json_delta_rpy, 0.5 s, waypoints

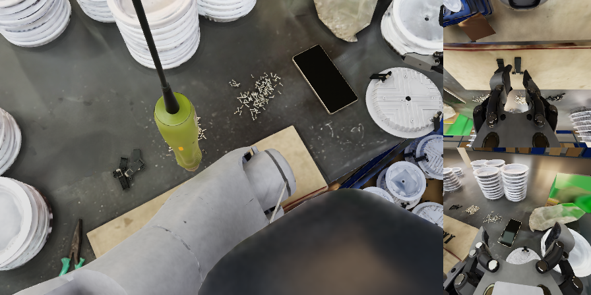R 354 -454 239, 90 36 -23, 37 -93 1, 121. L 250 -49 53, -1 0 -100, 1 100 0, 21. Camera 193 31 791, 25 -14 -96, -48 -88 0

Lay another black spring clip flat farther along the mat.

{"left": {"position": {"x": 11.3, "y": 107.5, "z": 0.6}, "rotation": {"roll": 0.2, "pitch": -0.7, "yaw": 7.8}, "grip": 0.17}}
